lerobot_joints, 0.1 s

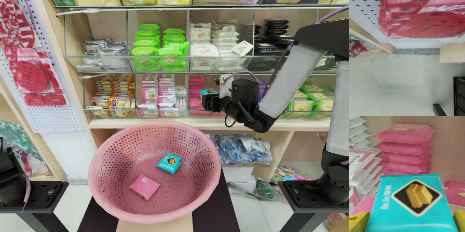R joints 44 107 28 71 25 3, 355 -158 106, 94 31 -13, 32 -95 1, 61. L joints 41 90 110 -88 17 37, 271 571 307, 47 1 -88, 1 -100 -1, 94. Camera -246 -7 415, 83 0 -56, 0 -100 -1
{"right_j1.pos": 43.8, "right_j2.pos": 106.9, "right_j3.pos": 27.9, "right_j4.pos": 70.8, "right_j5.pos": 25.1, "right_j6.pos": 3.1, "right_grip.pos": 64, "left_j1.pos": 40.9, "left_j2.pos": 89.9, "left_j3.pos": 110.2, "left_j4.pos": -87.7, "left_j5.pos": 17.4, "left_j6.pos": 37.0, "left_grip.pos": 100}

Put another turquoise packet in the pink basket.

{"right_j1.pos": 43.8, "right_j2.pos": 107.0, "right_j3.pos": 27.7, "right_j4.pos": 71.8, "right_j5.pos": 25.1, "right_j6.pos": 3.1, "right_grip.pos": 59, "left_j1.pos": 40.9, "left_j2.pos": 89.9, "left_j3.pos": 110.2, "left_j4.pos": -87.7, "left_j5.pos": 17.4, "left_j6.pos": 37.0, "left_grip.pos": 100}
